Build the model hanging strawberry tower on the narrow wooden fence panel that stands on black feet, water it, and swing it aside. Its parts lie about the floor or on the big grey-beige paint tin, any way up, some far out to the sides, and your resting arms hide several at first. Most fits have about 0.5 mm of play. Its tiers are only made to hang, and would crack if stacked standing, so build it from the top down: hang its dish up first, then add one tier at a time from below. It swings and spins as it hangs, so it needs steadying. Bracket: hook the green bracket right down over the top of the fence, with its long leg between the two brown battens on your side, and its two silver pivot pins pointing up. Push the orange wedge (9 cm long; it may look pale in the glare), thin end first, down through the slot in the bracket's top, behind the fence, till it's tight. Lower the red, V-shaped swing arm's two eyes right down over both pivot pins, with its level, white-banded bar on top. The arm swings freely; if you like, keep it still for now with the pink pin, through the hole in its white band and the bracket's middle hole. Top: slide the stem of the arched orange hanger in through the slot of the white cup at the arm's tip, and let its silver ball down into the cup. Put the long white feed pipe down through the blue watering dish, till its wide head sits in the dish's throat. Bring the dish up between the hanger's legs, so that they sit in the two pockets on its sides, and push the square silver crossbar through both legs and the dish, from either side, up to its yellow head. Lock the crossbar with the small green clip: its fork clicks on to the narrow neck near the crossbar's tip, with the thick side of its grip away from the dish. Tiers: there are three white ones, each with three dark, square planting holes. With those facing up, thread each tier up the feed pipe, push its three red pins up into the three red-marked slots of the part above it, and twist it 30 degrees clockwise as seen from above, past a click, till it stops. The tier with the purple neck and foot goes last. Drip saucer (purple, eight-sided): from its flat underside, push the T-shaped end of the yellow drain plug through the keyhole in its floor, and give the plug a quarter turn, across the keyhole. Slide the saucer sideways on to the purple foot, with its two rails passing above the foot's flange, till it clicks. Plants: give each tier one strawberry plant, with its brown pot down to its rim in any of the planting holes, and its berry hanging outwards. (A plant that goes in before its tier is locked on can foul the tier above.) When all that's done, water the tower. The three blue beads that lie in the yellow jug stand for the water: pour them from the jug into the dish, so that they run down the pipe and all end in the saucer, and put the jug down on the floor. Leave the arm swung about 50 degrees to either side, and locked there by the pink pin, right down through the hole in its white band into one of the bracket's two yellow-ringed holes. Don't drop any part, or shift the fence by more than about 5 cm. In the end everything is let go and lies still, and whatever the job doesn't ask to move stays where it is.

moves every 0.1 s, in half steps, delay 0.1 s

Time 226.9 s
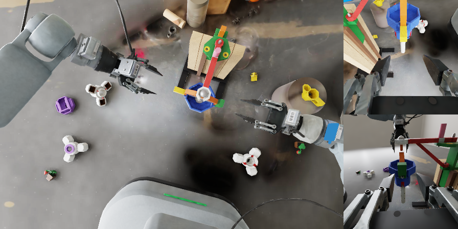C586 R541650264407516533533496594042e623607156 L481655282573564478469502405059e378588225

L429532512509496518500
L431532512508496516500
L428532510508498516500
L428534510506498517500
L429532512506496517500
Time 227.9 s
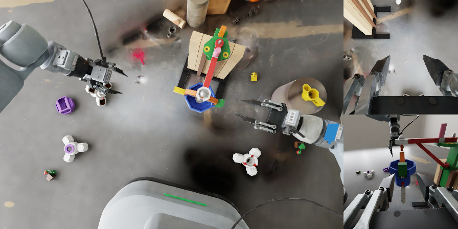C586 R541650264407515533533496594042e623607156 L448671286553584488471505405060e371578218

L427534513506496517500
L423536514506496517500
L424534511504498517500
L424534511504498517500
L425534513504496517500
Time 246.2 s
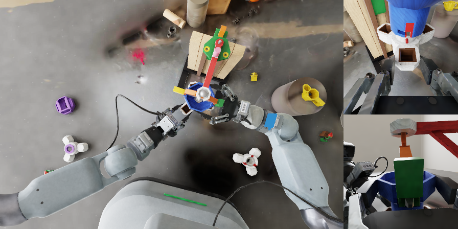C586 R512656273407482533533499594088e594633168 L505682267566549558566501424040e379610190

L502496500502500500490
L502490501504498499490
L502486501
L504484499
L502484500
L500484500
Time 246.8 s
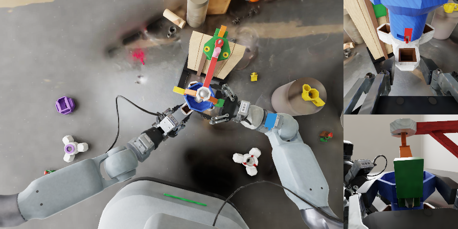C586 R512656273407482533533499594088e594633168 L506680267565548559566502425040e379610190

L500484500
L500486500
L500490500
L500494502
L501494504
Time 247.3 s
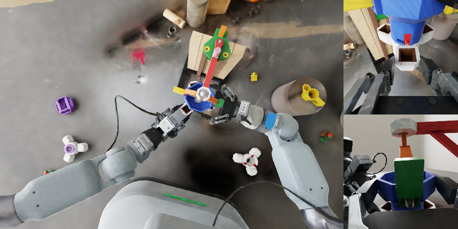C586 R512656273407482533533499594088e594633168 L506678267565548559566502425040e378608190

L503494503
L502494501
L500494502
L500494502
L503494503
L503496503
L500496502
L500496502
L501496504
L503494503
L498494507502514501490
L494494510504526501490
L491496515504530501490
L492498517502530501490
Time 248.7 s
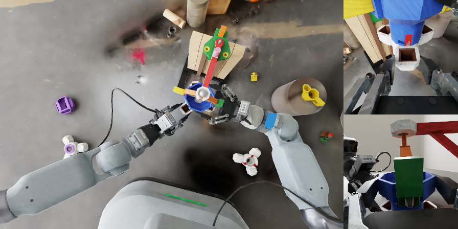C586 R512656273407482532533499594088e594633168 L505678267572548551557503418040e376605194

L494498516500532502490
L494496516500532502490
L494496518500530502490
L496496517500530500490
L496496517502532500490
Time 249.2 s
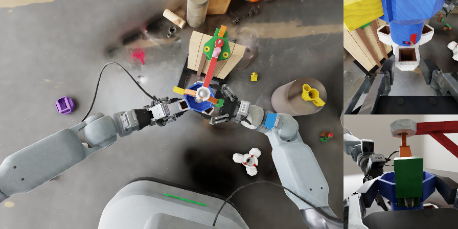C586 R512656273407482533533499594088e594633168 L504677270582549529531503405040e375600202

L496498517502532501490
L498498515500516502490
L500498508
R499500496
R499500496
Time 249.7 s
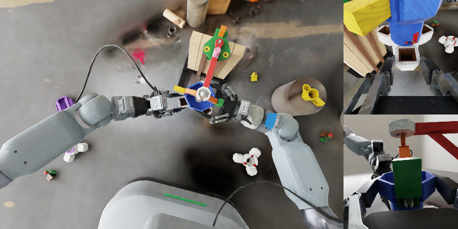C586 R512656274407482533534499594088e594633168 L503677272585550515515504401040e377601208

R499500496
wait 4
R500500498500500500514
R500500498500500500514
R500500498500500500512
hold
hold
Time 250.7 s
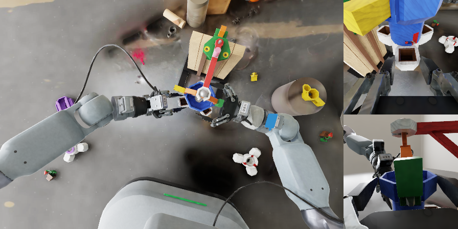C586 R512656273407482533533499594100e595633168 L503677272585550515515504401040e377601208

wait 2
R525504494
R549510483
R567518481
R565520481
R563516482500502485460
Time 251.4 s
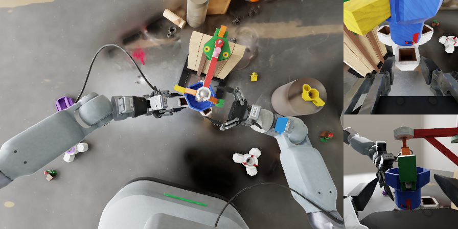C586 R521657270407481532533498594101e598631165 L503677272585550515515504401040e377601208

R563512480501502473460
R564502475503500472469
R561500474504498476488
R563506472503498479500
R563508473505500478500
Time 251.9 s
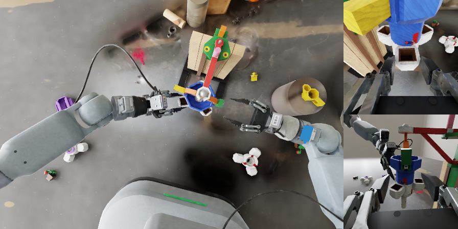C586 R538661264405500533532490594061e610622158 L503677272585550515515504401040e377601208

R561510472504500476500
R560510470504500476500
R560510470506498476500
R560512468506498476500
R560514468506498476500
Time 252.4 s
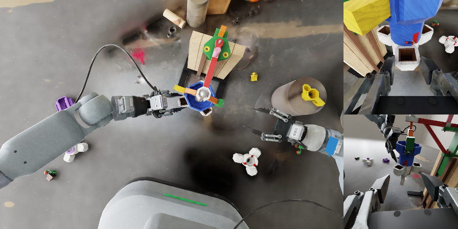C586 R554664256407519533529480594060e619611151 L503677272585550515515504401040e377601208

R559516466506498474500e518466466
R558520467506498474500e514468467
R558518469506498474500
R557522465505496472500
R553524464507494471500
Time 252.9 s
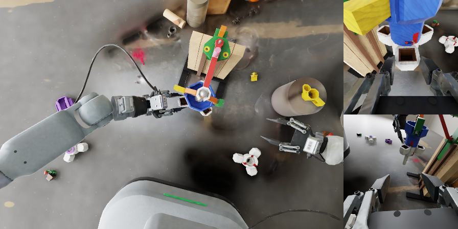C586 R569669248414540532520469593060e625601144 L503677272585550515515504401040e377601208

R548530463507492471500e505474472
R548532463507492469500e503480470
R544534464507490469500
R540536463506488467500
R534542464506486467500
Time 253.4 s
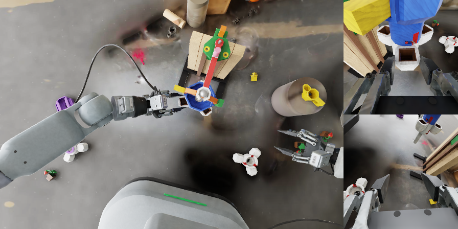C586 R581677239425559529505460592060e627594138 L503677272585550515515504401040e377601208

R529544462504482466500
R520548464502480467500
R515550469500480469500
R505552472499480471500
R499556473497478472500
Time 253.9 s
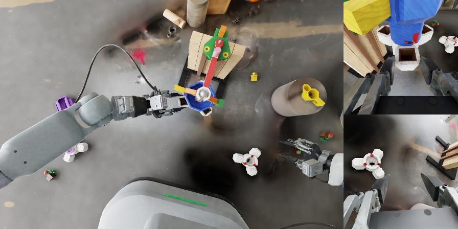C586 R590692229445581519475462589060e628591135 L503677272585550515515504401040e377601208

R491556480495476472500
R489556482495476472500e494528524
R484556486494474475500e494532533
R482556486490474476500
R483534496494484485500
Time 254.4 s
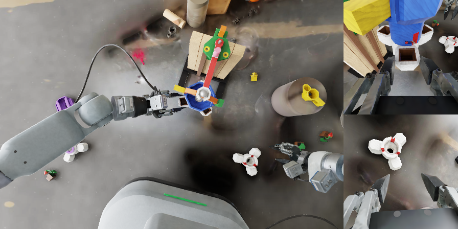C586 R590707223466594504447477582060e626598139 L503677272585550515515504401040e377601208

R485528500495486489500
R493534498494484485500e494524533
R484536496492486485500e492524535
R495522495494490491500
R494518500496492493500
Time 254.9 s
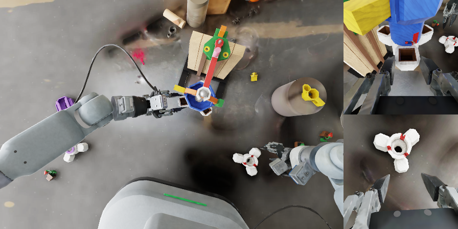C586 R587715222478597495435489575060e623605146 L503677272585550515515504401040e377601208

R502520500496492491500
R494520500497492495500
R498518500497494495500e503502526
R500516500496494493500e506498530
R500514500496492493500
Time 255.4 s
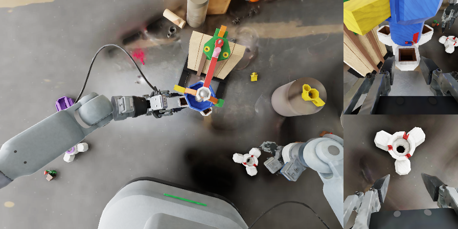C586 R586720221484598491429495571060e621608150 L503677272585550515515504401040e377601208

R501516498496492493500
R498512499497496497500
R500506500e505496513
Re507492513
hold
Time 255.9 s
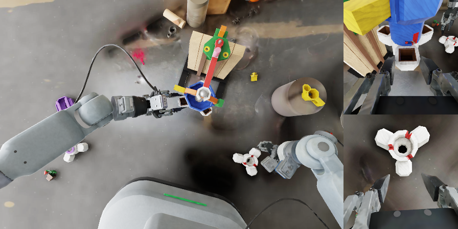C586 R586722221488599488427499568060e621609154 L503677272585550515515504401040e377601208

hold
hold
R500518498
R497534495
R494544491
R493542489
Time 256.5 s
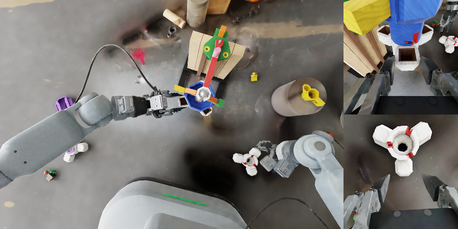C586 R586725222488599489427499568060e621610155 L503677272585550515515504401040e377601208

R496530491
R496524491e503498512
R496524493e503496512
R501520496
R501516498
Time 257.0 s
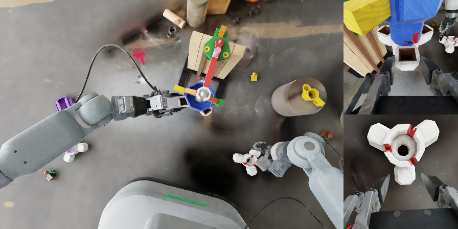C586 R584733220488599488427499568060e619612157 L503677272585550515515504401040e377601208

R498514499
R498516499
R497516497
R497510497e504496509
R497506497e507492511
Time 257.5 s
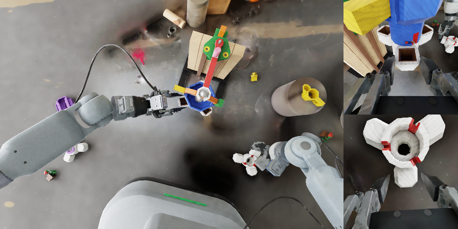C586 R584737219488599488427499568060e618613158 L503677272585550515515504401040e377601208

R502504500
R502504500501498498460
R500502500501498498460
R498500499500500500460
R498500499499500502461
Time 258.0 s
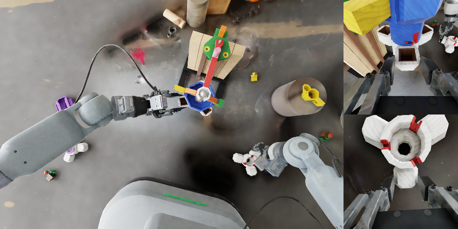C586 R585737219489599488426500568040e619612159 L503677272585550515515504401040e377601208

R498500499500500500461
R500500500500500500461
hold
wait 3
L500500500500500500522
L500500500500500500522
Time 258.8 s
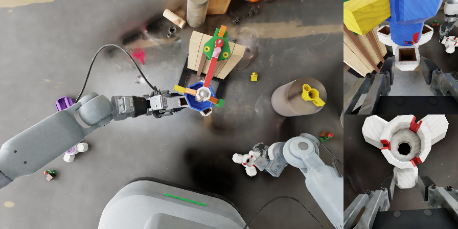C586 R584737219489599488426500568040e619612159 L503677272585550515515504401040e377601208

L500500500500500500519
L500502498500502500507
hold
L498504500
L496506501
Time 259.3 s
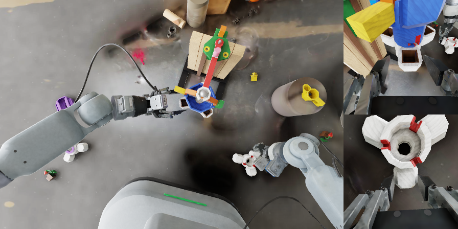C586 R584737219489599488426500568040e619612159 L504676272586549515515504401060e376600208

L498504500
R500470500 L474490496
R500440500 L450476492
R500454506 L461484493
R487454505502504508490 L475488492
R482440501499510513490 L472484489500498500500
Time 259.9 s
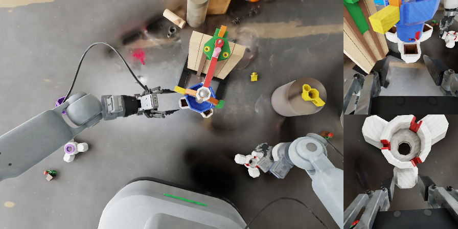C586 R585730219489599488427500568040e622609157 L497673272586549515515505401060e373594207

R489426505500514515490 L461482493
R489450505501508510490 L475488492
R483454504501508510490 L489496490491496496495
R466444503498514517490 L497498488482492492495
R467434506499516519490 L497502486480490493500
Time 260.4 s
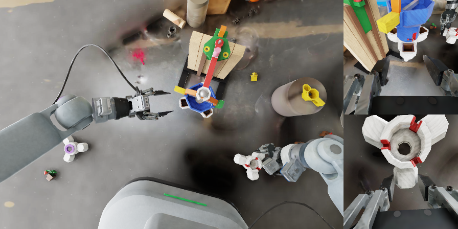C586 R579715220474596489436491576040e627601154 L492669270587548516518500402058e369587205

R482458503501510510490 L495506495487492497500
R476462502499510513490 L493506487484492496500
R457452503497516519490 L494500483480490493500
R459446508499516519490 L493502479480490493500
R456450507501516518490 L495500474479488491500
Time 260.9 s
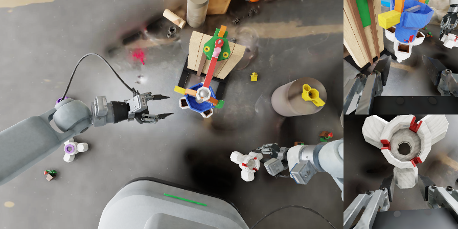C586 R572703221460591491447484583040e629596151 L491668268588545516525485404056e369586204

R450450505499518521490 L496498470477488489500
R455458503499516519490 L497498472480490493500
R453460504499516519490 L497498472479490491500
R444458506498520523490 L496496468475488490500
R453466504499516519490 L494500470480490493500
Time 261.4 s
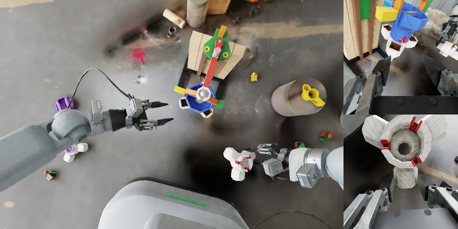C586 R561692223443582498464477591040e631591148 L491667263590539518533465412056e367583202

R453470504499516519490 L495498466477490491500
R441466505498520523490 L496494460472486489500
R459478500498512517490 L496500468482492492500
R459480500498512517490 L497498466480492493500
R444472508498520523490 L497494464472486489500
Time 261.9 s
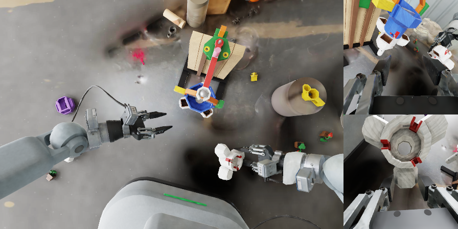C586 R547683225429569508485473595040e631590145 L490665255592535520538444426056e366578201

R431474505497524528490 L495494450467484486500e495482489
R427476504495524530490 L497494447467484486500
R427480504496526532490 L496494452467484486500
R427484504498526532490 L496492452467486486500
R426490502496524532490 L495494450467486486500
